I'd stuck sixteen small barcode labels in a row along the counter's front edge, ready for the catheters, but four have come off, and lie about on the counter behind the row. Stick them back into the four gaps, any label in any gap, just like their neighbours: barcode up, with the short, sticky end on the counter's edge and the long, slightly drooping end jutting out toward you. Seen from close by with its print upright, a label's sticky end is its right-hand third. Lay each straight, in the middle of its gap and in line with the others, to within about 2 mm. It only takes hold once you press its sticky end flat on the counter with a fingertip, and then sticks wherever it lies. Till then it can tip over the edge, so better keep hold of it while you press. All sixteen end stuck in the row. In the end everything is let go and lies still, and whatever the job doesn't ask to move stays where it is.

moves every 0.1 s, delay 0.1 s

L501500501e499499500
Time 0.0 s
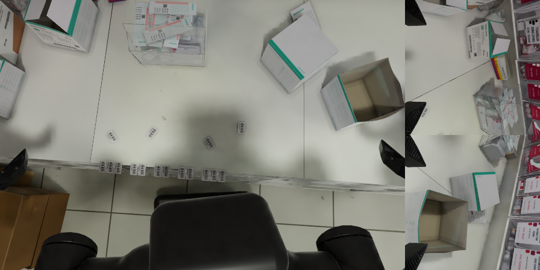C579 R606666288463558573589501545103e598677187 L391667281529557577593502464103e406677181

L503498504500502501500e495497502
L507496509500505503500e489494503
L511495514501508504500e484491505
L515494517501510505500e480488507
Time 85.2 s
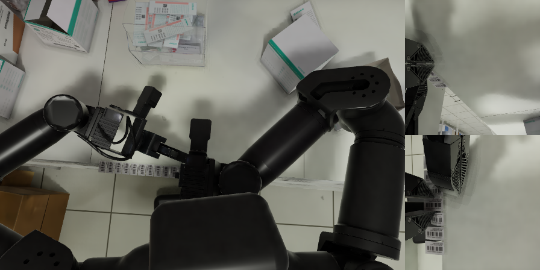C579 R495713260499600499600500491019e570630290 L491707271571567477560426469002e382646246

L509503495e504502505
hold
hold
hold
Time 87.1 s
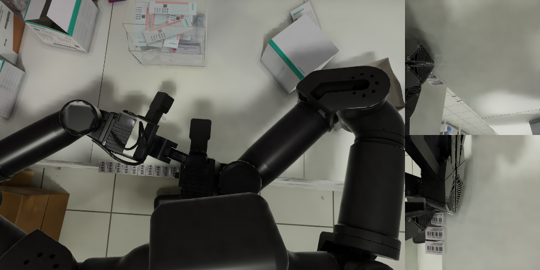C579 R495713260499600499600500491019e570630290 L497710268570567476560426468002e385648249

L497506500
L497506499
L497507499
L500500500500500500500
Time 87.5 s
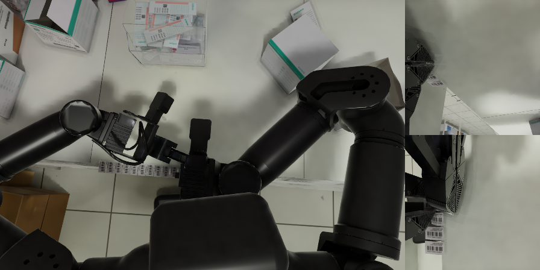C579 R495713260499600499600500491019e570630290 L498711268571567476559426468002e384648249

hold
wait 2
L486487506
L472473512
L479480515
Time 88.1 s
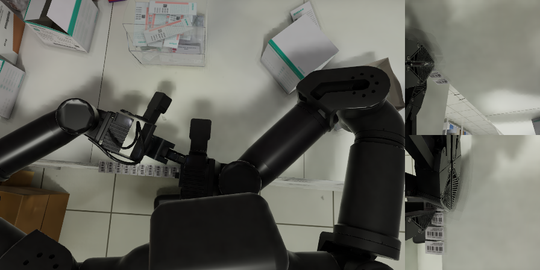C579 R495713260499600499600500491019e570630290 L496709267570566474559426468002e384647248

L492493510
hold
hold
hold
R500499500500500500514
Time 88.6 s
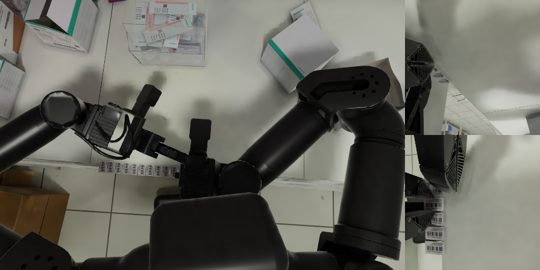C579 R495713260499600499600500491019e570630290 L491704270570567476559426468002e382643247

R500499500500500500509
R500499500500500500506 L500499500
R500499500 L500498500
R500492500 L493492501
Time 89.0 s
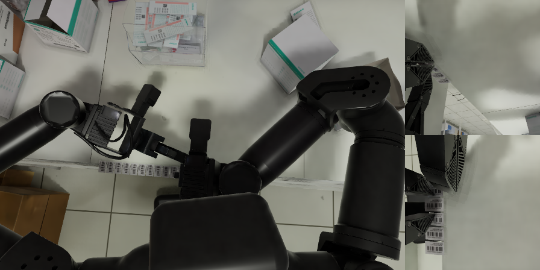C579 R495713260499600499600501491027e570630290 L490704270570567476559426468002e381643247

R500486500 L485487502
R506476500500500500523 L474477505501500500540
R514469500500500500523 L467469506501500500540
R517464500501500501517 L463466510501499500538
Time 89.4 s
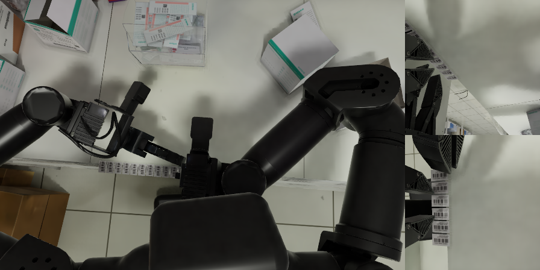C579 R498706259501600498600499491038e572628289 L483697270570566474559425468021e378639244

R517464500501500501506 L463466510501499500520
R509478501 L477480508501499501509
R501492502 L493493506
hold
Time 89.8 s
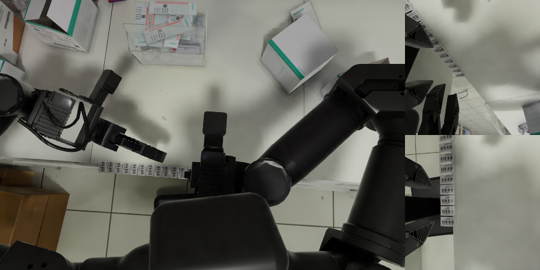C579 R503696259500600499600500491049e580623288 L472686272570567475559426468049e375632239

hold
hold
hold
hold
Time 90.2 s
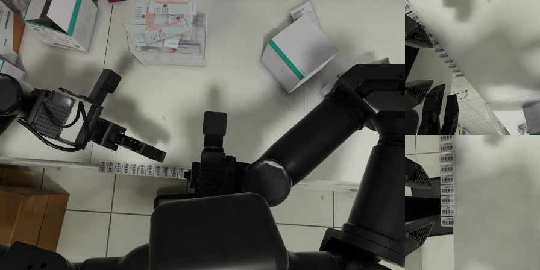C579 R503696259500600499600500491049e580623288 L472686272570567476559426468049e375632239

hold
hold
hold
hold
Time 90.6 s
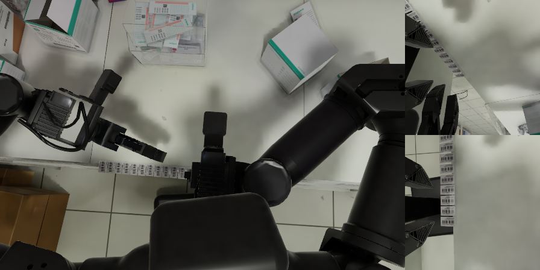C579 R503695259500600499600500491049e580623288 L472686272570567476559426468049e375632239

hold
hold
hold
hold
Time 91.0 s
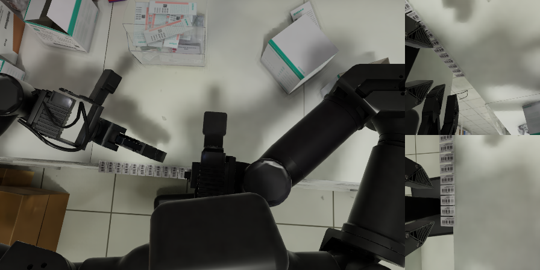C579 R503695259500600499600500491049e580623288 L472686272570567475559426468049e375632239

done
